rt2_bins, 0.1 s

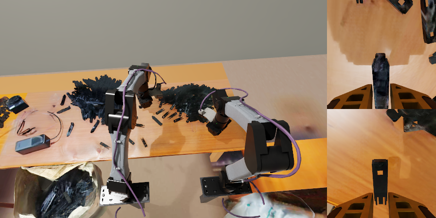R 242 -217 47, 4 0 -100, 60 -80 2, 11. L 430 118 45, -1 0 -100, -95 -31 1, 14. Camera -117 47 826, 54 -3 -84, -7 -100 -2

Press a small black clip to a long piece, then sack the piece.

0 130 150 133 138 115 134 255 123 137 136 129 129 155 255
